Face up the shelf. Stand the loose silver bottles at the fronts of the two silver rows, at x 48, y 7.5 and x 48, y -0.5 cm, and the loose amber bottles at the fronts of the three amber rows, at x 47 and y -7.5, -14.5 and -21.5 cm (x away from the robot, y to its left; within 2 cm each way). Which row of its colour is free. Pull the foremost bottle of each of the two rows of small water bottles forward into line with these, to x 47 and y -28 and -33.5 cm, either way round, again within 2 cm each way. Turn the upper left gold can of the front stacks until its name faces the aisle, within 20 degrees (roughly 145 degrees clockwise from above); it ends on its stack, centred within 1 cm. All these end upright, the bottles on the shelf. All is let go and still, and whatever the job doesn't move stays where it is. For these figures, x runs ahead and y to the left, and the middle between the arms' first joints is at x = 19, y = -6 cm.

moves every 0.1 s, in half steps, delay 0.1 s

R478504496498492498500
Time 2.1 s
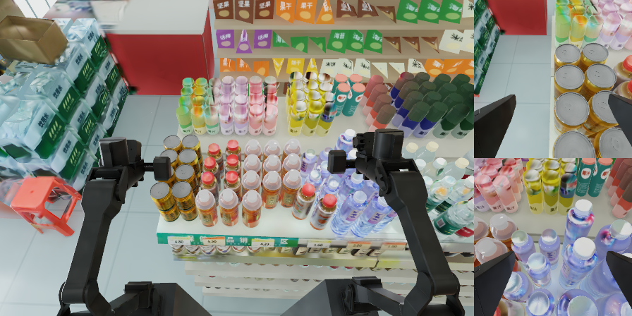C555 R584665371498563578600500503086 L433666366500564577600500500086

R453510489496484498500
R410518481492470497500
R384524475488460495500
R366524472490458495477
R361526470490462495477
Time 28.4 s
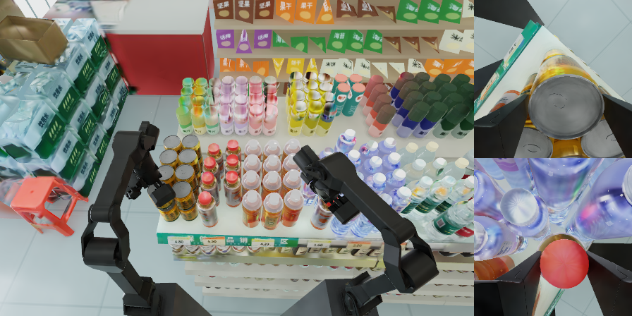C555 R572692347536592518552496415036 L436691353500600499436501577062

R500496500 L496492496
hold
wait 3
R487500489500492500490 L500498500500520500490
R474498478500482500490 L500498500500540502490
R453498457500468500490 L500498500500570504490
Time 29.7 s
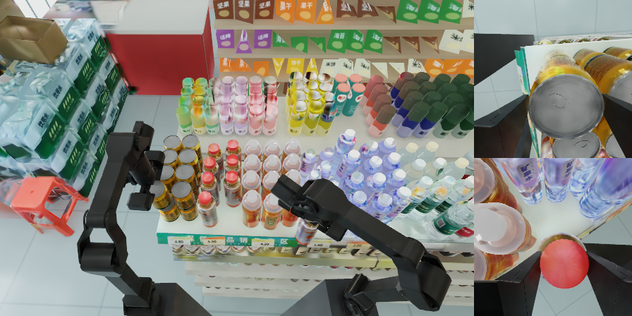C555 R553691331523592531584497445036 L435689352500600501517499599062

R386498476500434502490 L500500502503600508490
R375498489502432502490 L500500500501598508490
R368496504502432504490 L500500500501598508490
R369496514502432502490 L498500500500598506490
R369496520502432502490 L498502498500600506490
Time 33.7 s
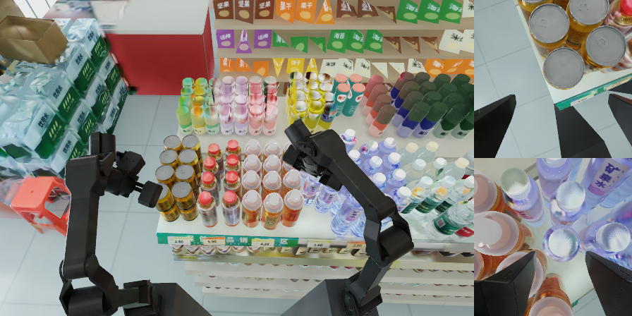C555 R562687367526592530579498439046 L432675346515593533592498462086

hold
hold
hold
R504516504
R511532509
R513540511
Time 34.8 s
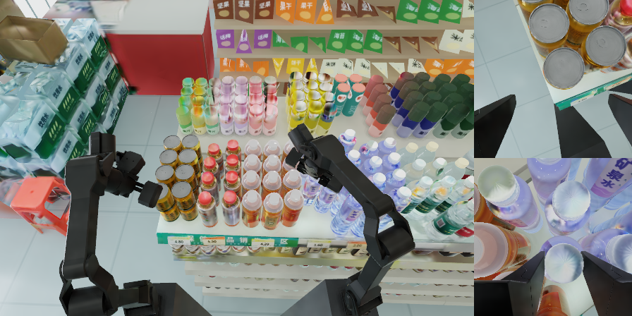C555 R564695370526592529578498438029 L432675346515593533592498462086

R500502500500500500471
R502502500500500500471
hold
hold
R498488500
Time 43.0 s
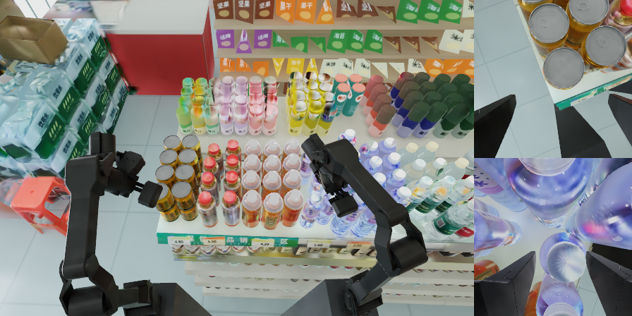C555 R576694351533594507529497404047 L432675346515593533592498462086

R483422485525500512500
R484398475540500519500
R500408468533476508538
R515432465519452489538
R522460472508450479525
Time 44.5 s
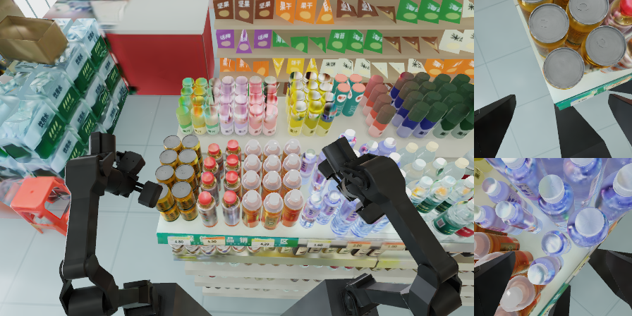C555 R576670343524589538559517421086 L432675346515593533592498462086

hold
hold
hold
hold
hold
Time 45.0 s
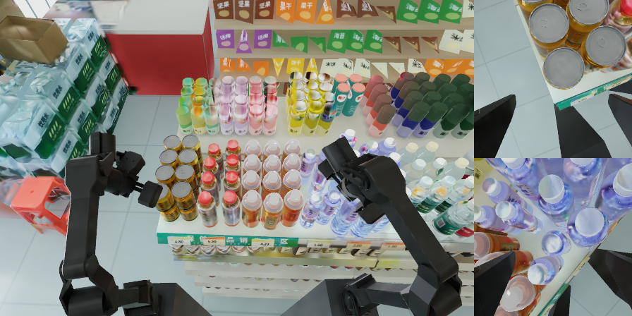C555 R576670343524589538559517421086 L432675346515593533592498462086

hold
hold
hold
hold
hold
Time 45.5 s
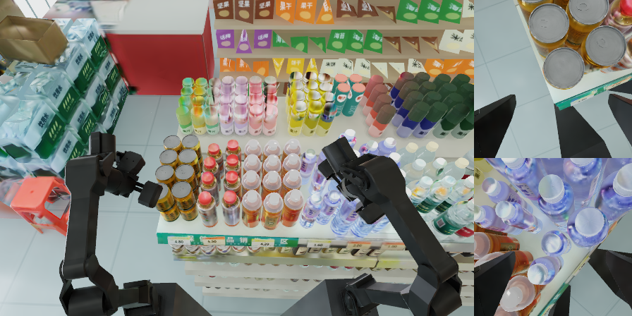C555 R576670343524589538559517421086 L432675346515593533592498462086

done
